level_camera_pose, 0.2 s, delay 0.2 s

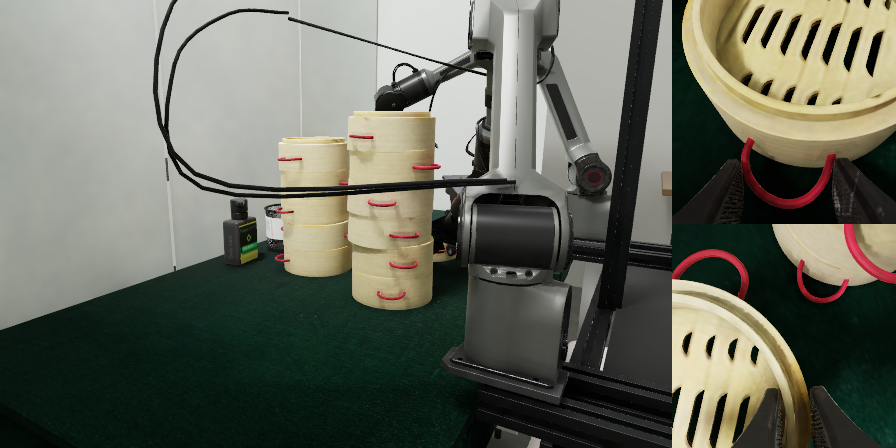R 82 181 1156, -13 92 38, 90 -5 43, 14. L 202 258 920, -23 69 69, 95 2 30, 42. Camera 289, 0 22 98, 100 0 0
R521545539487592538590495543014 L550564480477569569595502530042

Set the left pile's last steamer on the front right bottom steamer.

R530540530476591534579498561000 L550564480477569569595502530000
